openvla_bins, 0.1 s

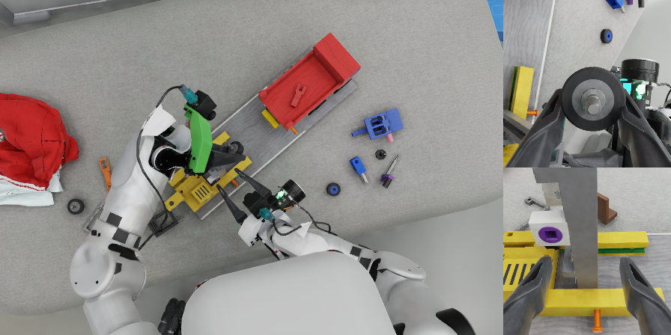R -36 25 942, -66 -68 32, 74 -67 11, 40. L -30 -26 875, 76 0 65, 60 40 -70, 29. Camera 1023, 1 -9 -100

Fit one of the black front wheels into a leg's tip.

137 123 123 124 123 120 255 128 128 128 128 128 128 0
